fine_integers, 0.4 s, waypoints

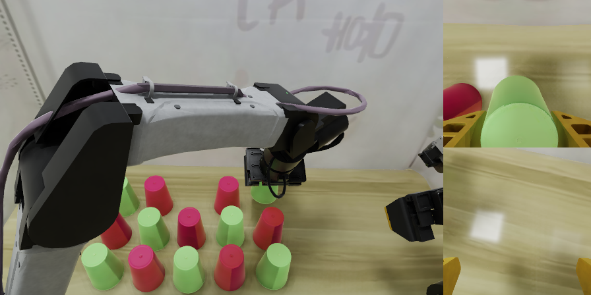R 140 -283 172, 56 10 -82, 18 -98 1, 91. L 271 -71 103, 43 -6 -90, -4 -100 4, 47. Camera -84 56 544, 70 -6 -71, -6 -100 2
13980,-28330,17237,-29437,-2748,-9206,9074,27086,-7093,10260,30137,-475,6858,4719

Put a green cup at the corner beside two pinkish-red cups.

13504,-28103,17269,-29207,-3199,-9150,9156,26569,-6485,7521,30722,-654,6697,3683
